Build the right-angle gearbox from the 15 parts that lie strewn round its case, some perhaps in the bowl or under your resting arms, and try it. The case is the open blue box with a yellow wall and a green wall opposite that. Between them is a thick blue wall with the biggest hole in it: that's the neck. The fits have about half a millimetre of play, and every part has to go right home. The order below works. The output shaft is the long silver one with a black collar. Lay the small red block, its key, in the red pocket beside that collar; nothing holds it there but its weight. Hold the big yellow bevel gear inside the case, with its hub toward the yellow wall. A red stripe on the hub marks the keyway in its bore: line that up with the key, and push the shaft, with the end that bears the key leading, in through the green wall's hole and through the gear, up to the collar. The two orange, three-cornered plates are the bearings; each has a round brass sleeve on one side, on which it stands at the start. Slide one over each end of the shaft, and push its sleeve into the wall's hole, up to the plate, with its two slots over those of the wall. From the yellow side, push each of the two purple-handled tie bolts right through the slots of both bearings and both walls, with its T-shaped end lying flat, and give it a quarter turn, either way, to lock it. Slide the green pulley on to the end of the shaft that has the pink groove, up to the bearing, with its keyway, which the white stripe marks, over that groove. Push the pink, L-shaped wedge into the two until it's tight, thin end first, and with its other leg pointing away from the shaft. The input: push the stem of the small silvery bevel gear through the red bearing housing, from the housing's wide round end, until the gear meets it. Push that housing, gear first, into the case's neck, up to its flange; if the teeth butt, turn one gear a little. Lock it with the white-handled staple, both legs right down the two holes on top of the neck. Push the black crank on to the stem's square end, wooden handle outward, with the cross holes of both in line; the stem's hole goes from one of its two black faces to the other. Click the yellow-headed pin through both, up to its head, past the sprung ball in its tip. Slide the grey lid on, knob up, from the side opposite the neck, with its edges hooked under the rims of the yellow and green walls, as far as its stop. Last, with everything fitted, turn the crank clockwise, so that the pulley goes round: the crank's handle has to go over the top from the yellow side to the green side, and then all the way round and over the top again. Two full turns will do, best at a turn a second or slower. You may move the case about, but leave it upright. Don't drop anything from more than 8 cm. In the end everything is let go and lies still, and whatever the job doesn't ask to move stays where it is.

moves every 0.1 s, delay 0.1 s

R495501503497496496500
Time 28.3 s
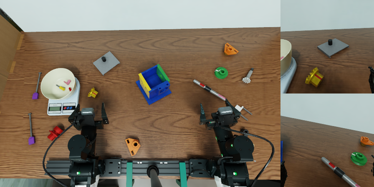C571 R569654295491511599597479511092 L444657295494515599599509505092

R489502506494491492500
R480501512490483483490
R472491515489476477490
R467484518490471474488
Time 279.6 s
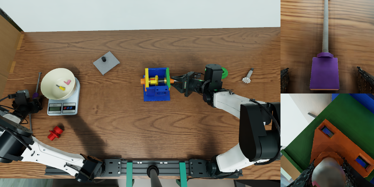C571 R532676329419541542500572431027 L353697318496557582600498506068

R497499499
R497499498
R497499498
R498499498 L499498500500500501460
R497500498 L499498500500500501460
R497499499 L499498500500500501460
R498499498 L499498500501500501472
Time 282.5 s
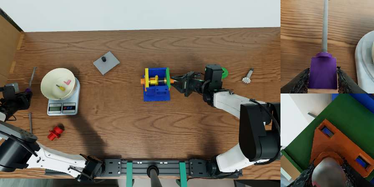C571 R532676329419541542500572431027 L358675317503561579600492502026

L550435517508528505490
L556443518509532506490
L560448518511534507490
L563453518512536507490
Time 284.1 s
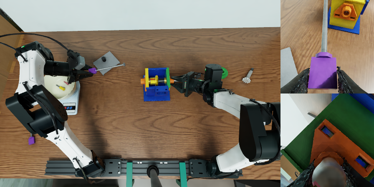C571 R532676329419541542501572431027 L446660333583555512517496401026

L521561505501512497490
L516554501502507497490
L517547497500504497490
L518530495499503497490
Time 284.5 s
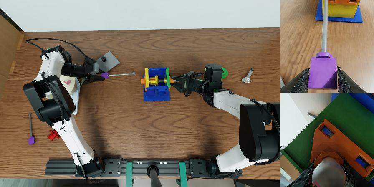C571 R532676329419541542501572431027 L452676336583556505506501400026

L518517495499502496490
L513509496498500496490
L509505496497499496490
L505501497497498496490
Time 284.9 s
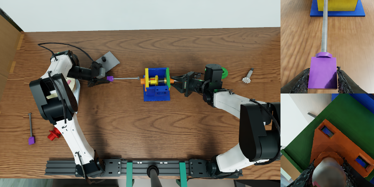C571 R532676329419541542501572431027 L456682335583556503502503400026

L504500498497498496490
L504499498498498496490
L504499498498499496490
L504499498498499496490
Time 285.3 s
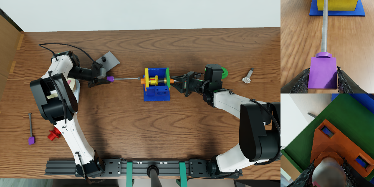C571 R532676329419541542501572431027 L456683335583556503502502400026

L504498499498499496490
L504498499498498496490
L504498498498498496490
L504498498498499496490
L504498498498499496490
L504498499498499496490
L504498499498499496490
L503498499498499496490
L503498499498499496490
L503498499498499496490
L503498499498499496490
L503498499498499496490
L503498500499499496490
L502499501500499497490
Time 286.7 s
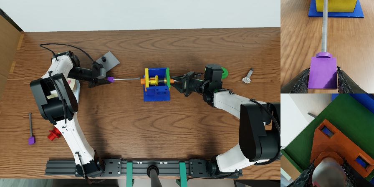C571 R532676329419541542501572431027 L457682334583555503503501400026

hold
hold
hold
hold
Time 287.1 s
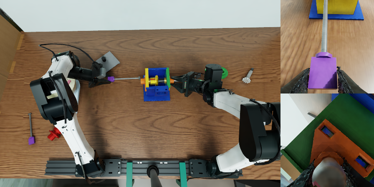C571 R532676329419541542501572431027 L457682334584554503503501400026

hold
L500502500
hold
hold
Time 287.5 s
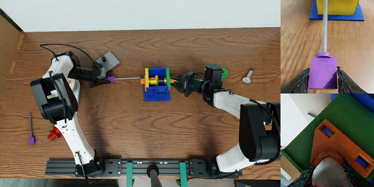C571 R532676329419541542501572431027 L457682334585553503503501400026

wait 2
L503501500499500501490
L506502500499501502490
L508502500498501503490
L510502500497501503490
L508502499497501503490
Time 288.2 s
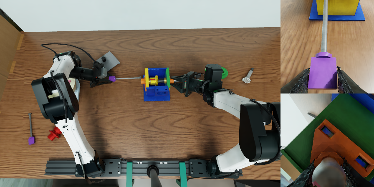C571 R532676329419541542501572431027 L459682335584553503502501400026

L505502499497500504490
L503502499497500504490
L502501498497500504490
L501501498498500503490
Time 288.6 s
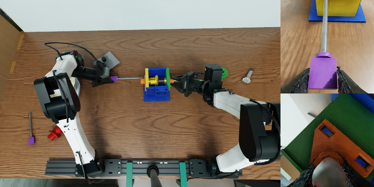C571 R532676329419541542501572431027 L461683335584554501502500400026

L500500498498500503490
hold
hold
hold
hold
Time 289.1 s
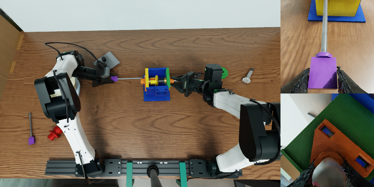C571 R532676329419541542501572431027 L461683335584555501502499400026

hold
hold
L500498500
L500497500
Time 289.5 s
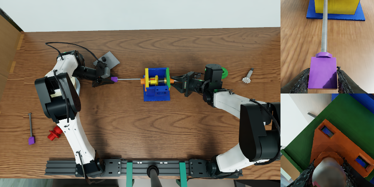C571 R532676329419541542501572431027 L461684335583556500502497400026

L500497500
L501497500
L501497500
L500497500
L500496500
L500497500
L500496500
L500496500
L500496500
L500496500
L500496500
L500497500
L500496500
L500496501
L500496501
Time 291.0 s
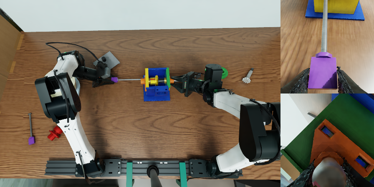C571 R532676329419541542501572431027 L461684334582557499502496400026

L500496501
L500496501
L500496501
L500496501
L500496501
L500497501
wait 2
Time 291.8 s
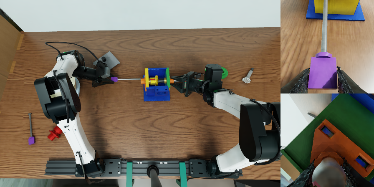C571 R532676329419541542501572431027 L461683335582557500502497400026

hold
L501499501
hold
L502499500
L503499500
L503499500
L502499500
hold
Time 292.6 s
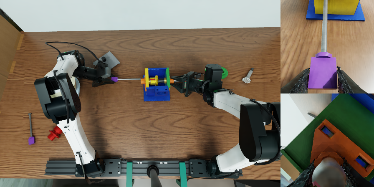C571 R532676329419541542501572431027 L462683335582557500501498400026

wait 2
L502499500
L504500501
L505499501
L505499500
L504499500
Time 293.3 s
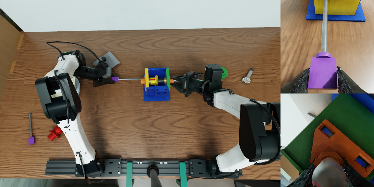C571 R532676329419541542501572431027 L462683335582557500501498400026

L504499500
L506499500
L508499500
L511499500
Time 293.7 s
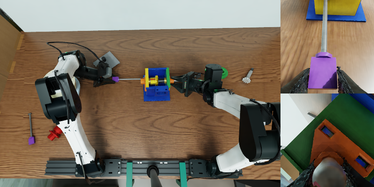C571 R532676329419541542501572431027 L463683335582558501502498400026

L513499500
L515499500
L500500500500500500490
hold
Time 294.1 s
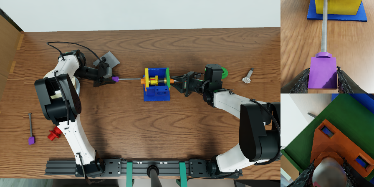C571 R532676329419541542501572431027 L463683335581559502503499400026

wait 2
L497500501
L494500501
L490500501
L488501502
L486501505502501499490
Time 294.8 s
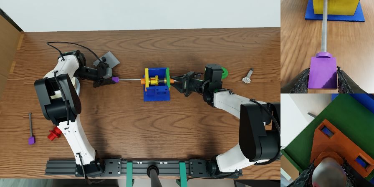C571 R532676329419541542501572431027 L463683334581558500502498400026

L484503505
L487507505
L493511503499500498490
L497511503
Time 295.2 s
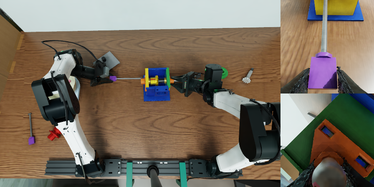C571 R532676329419541542501572431027 L460681334581558501501501400026

L500510503
L502509503
L501509503
L499509503
L499509502
L499509502
L499509502
L499509502
L499509502
L499509502
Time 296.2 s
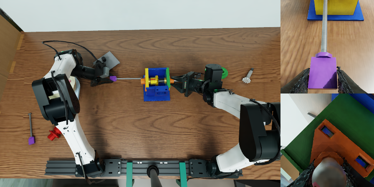C571 R532676329419541542501572431027 L460681335582557501501501400026

L499506502
L499502503
L499499503
L499499503
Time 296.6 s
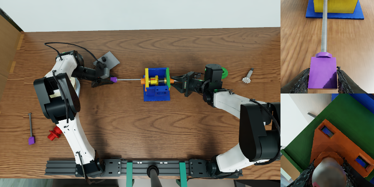C571 R532676329419541542501572431027 L460683335582557500501499400026

L499499503
L499499502
L499499502
L499499502
L499499502
L499499502
L499499502
L499499502
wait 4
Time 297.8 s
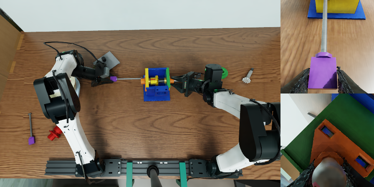C571 R532676329419541542501572431027 L460683335582557501501500400026

L501500499500501501490
L502500499500500502490
L502500499
L502499498499500503490
L502499496499501503490
L502499496499501503490
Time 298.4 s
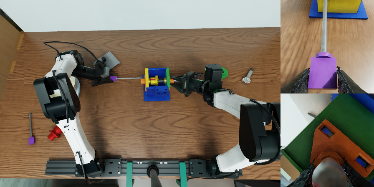C571 R532676329419541542501572431027 L460683336582557501502499400026

L501499497500501503490
L501499497500501503490
L501498497500501503490
L501498497501502503490
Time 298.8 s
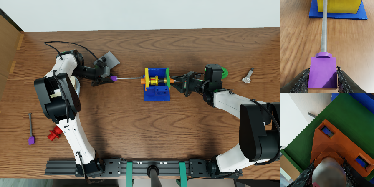C571 R532676329419541542501572431027 L460683336582557501503498400026

L501499497501502503490
L501498497501502503490
L501498497501502502490
L500498497
L500498497
L500498497
L501498497
L500498497
L500498497
L501498497
L500498497
L500498497
L500498497
L501498497
L500498497
L501498497
L501498497
L501498497
L501498497
L501498497
L501498497
L500497498
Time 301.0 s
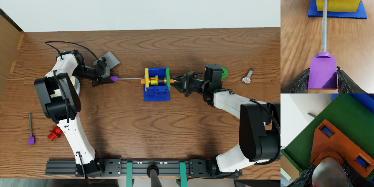C571 R532676329419541542501572431027 L460684335581558500502498400026

L500497498
L500497498
L500496498
L500496498
L500496499
L500496498
L500496499
L500496499
L500496499
L500496499
L500496499
L500496499
L500497499
L501497499
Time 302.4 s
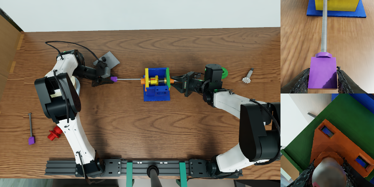C571 R532676329419541542501572431027 L460684335581559500501498400026

L502498499
L504500499
L504501498
L504501498
